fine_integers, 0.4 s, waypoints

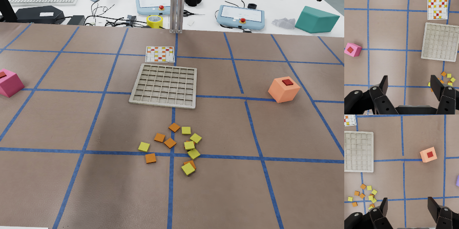R 473 -241 355, 1 -2 -100, -3 -100 2, 71. L 505 258 399, 14 -1 -99, 4 -100 2, 75. Camera 14 7 500, 67 -1 -75, 3 -100 3
47290,-24060,35524,31253,-463,231,7123,50516,25796,39867,31198,602,2188,7521

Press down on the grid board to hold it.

51543,-19481,26599,32906,-660,298,747,45311,19553,33845,31199,599,2243,3413
